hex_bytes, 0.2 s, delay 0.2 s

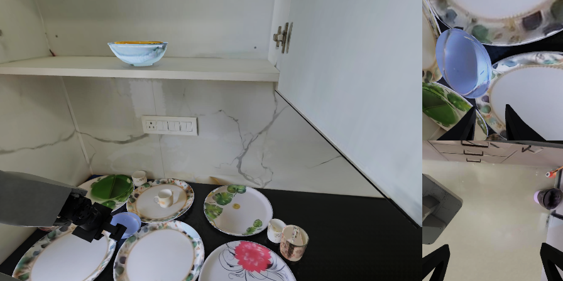R 403 227 -41, 20 96 18, 98 -18 -10, 89. L -357 586 479, -3 91 41, -35 37 -86, 29. Base. Head 45 28. Camera 715, 0 46 89, 100 0 0

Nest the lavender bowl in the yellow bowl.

80080080080080080002183E8719847B881680BAA3800800800800800
